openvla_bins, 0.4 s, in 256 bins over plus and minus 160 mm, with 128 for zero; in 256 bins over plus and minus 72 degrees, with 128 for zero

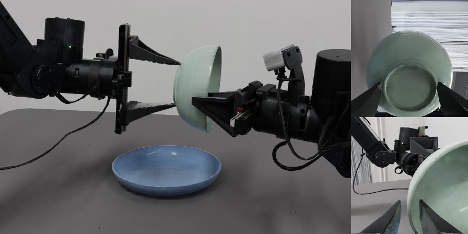R 38 -22 643, -90 -17 40, 43 -22 88, 21. L -6 -51 714, 99 8 -7, 6 -96 -27, 62. Camera 344, 0 -96 -28

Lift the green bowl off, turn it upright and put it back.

128 128 128 129 128 127 0 128 128 128 128 128 128 131
